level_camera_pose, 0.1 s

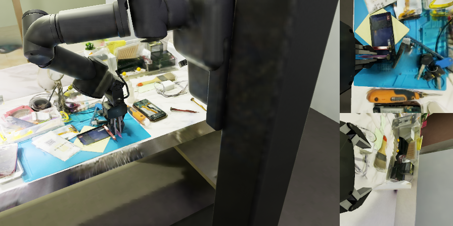R 82 698 1497, -53 59 61, 75 0 66, 107. L -204 784 1072, 0 100 0, 85 0 53, 14. Camera 807, 0 55 83, 100 0 0
R520674624447559561575500566107 L449696518500600500585500553014

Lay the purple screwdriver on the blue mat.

L449696518500600500585500553000
